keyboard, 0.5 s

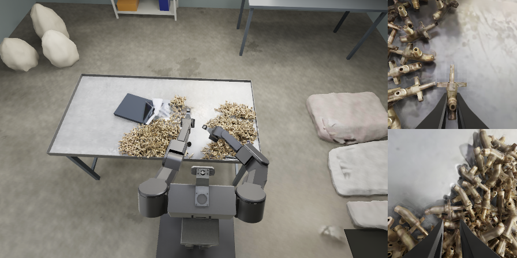R 162 1313 734, -1 93 37, 51 -31 80, 20. L -28 1342 862, 4 83 55, 100 0 -7, 12. Camera 1373, 1 86 52, 100 -1 0

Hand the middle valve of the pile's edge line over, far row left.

R> a2 f11 w1 k1 L> d1 f7 w2 x12
